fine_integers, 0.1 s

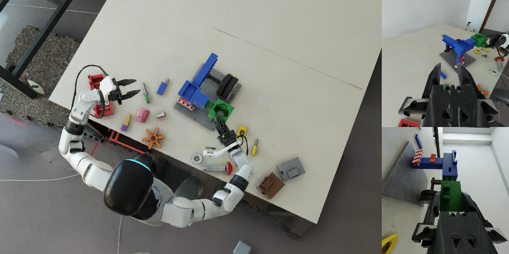R 362 -125 149, 60 80 0, 0 0 100, 46. L 338 187 220, 72 -66 -22, -68 -74 0, 36. Camera 27 -169 1398, 21 9 -97, 41 -91 0
36227,-12521,14896,6249,18464,18512,4595,33789,18705,21985,20017,-7761,16036,3598

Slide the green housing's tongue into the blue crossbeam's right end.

36282,-11654,14977,6255,18443,18622,147,33798,18689,22008,20006,-7766,16036,3661
